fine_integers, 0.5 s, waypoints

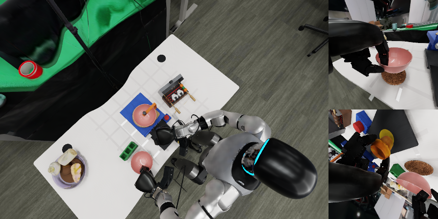R 292 85 76, 23 -9 -97, 36 93 0, 50, tips -9 56 129, -3 118 127, -44 51 62. L 244 273 81, 16 -20 -97, -97 16 -19, 2, tips -13 -84 122, -10 -95 121, -52 -48 59. Camera 248 129 950, 15 -19 -97, -80 -61 0
29231,8479,7636,5352,28453,-671,5031,-949,5626,12941,-264,11811,12727,-4372,5052,6210,24424,27305,8113,20001,-23858,4019,164,-1303,-8416,12170,-1018,-9452,12145,-5167,-4754,5854

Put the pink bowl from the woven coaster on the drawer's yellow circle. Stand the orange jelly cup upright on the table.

29908,7897,9563,5549,28197,-766,378,-951,5603,12942,-271,11841,12729,-4372,5052,6210,24594,27277,8174,20035,-23853,4055,0,-1303,-8416,12170,-1018,-9453,12145,-5167,-4754,5854
